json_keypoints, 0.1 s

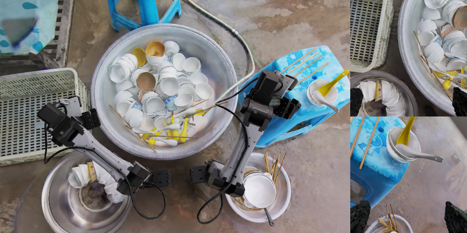R 212 -396 647, 11 -86 -50, -69 -43 58, 81. L 243 359 550, 44 10 -89, 23 -97 1, 94. Camera -21 24 1418, 27 -2 -96, -9 -100 0
{"right": {"points": [198.6, -292.8, 706.9, 246.8, -374.3, 617.6, 176.7, -417.4, 676.0]}, "left": {"points": [189.8, 347.0, 657.1, 255.9, 303.6, 550.5, 229.9, 414.2, 549.9]}}

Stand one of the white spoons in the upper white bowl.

{"right": {"points": [184.7, -270.0, 699.4, 266.7, -349.1, 633.1, 172.2, -395.7, 661.6]}, "left": {"points": [189.7, 346.8, 657.1, 255.8, 303.4, 550.5, 229.9, 414.0, 549.9]}}
